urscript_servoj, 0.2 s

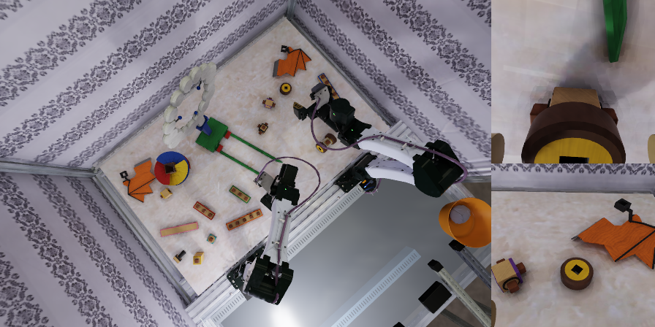R joints 2 74 27 25 6 0, 381 -304 135, 92 -7 -39, -5 -100 5, 96. L joints -57 104 71 -56 1 -68, 165 23 44, -1 -1 -100, 15 -99 1, 86. Camera 259 98 950, 9 -6 -99, -65 -76 -1
servoj([0.0342, 1.2942, 0.4685, 0.4338, 0.1070, -0.0044]) # right
rq_move(0) # right
servoj([-0.9984, 1.8234, 1.2370, -0.9695, 0.0138, -1.1813]) # left
rq_move(25) # left

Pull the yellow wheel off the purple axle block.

rq_move(96) # right
servoj([-0.9965, 1.8220, 1.2316, -0.9659, 0.0138, -1.1730]) # left
rq_move(133) # left
